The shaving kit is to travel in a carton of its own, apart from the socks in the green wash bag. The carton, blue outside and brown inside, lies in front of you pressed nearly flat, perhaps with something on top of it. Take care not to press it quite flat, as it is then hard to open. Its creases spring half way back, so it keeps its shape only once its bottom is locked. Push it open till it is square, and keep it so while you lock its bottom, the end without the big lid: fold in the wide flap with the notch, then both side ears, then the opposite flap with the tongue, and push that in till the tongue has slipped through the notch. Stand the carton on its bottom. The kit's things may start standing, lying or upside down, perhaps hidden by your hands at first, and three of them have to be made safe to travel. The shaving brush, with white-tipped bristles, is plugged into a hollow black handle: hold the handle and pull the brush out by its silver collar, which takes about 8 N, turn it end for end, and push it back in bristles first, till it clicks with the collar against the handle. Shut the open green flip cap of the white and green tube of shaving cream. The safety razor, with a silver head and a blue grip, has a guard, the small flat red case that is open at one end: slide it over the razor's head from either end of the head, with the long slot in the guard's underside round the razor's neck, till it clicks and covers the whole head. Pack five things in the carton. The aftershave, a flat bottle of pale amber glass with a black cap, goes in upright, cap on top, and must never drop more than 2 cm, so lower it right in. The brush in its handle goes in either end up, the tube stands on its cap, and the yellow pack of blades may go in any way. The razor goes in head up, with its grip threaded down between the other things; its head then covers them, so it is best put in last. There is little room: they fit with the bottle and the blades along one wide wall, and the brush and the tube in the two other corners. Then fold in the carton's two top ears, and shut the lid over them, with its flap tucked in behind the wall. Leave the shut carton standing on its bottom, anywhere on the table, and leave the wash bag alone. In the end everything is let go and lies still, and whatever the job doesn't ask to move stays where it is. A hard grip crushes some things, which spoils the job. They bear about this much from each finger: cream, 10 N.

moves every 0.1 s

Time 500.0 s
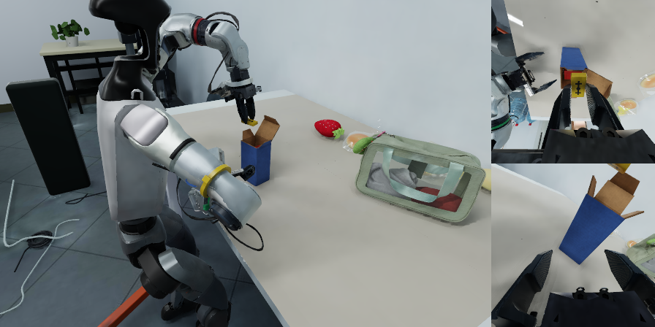C531 R499607421547515587582457463081e498578345 L504580437520598492568492573020e458521455

R499504504515514513500 L505496491500504499490
R499504504514514513500 L506495490500504499490
R499504504514514513500 L506495490500504499490
R497501503510509509500e485518504 L504496493
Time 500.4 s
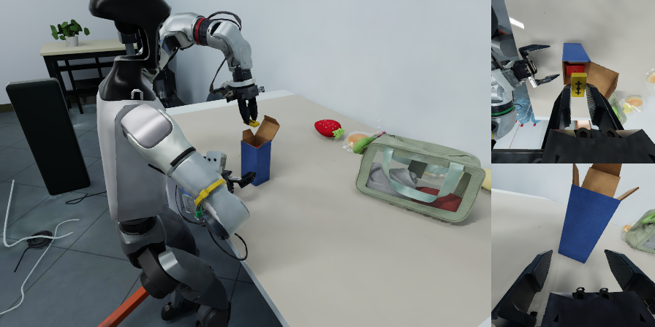C531 R500610422560510579579475443081e493586348 L505579434519598492571492570020e459521453

R497501503510508508500e485517503 L504496494499503499490
R497502504511509508500 L504496494499503499490
R495500505511507507500 L504497495
R496500504511508508500 L504497494500502499490
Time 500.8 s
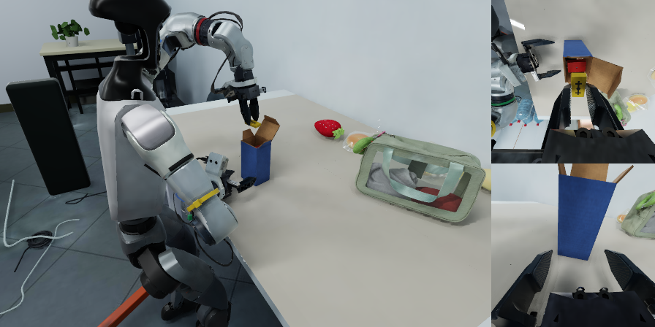C531 R501612423569508572573488432081e488592350 L506579432518598491573492567020e460521452

R496501504512509509500 L504496493500503499490
R494501505511507509500 L504496493
R496499502506503505500 L503497497
R494497501503500502500 L502497499
